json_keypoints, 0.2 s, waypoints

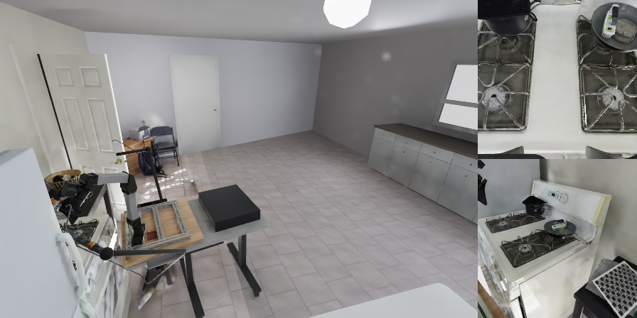R 270 166 238, 63 0 -77, 1 -100 1, 74. Camera -344 1457 1047, -23 -90 -38, -97 25 0
{"arm": {"points": [193.8, 166.0, 331.1, 269.7, 212.6, 238.0, 270.2, 118.8, 238.7]}}

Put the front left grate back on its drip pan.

{"arm": {"points": [195.9, 167.4, 328.9, 270.9, 213.0, 234.7, 271.4, 119.7, 236.1]}}
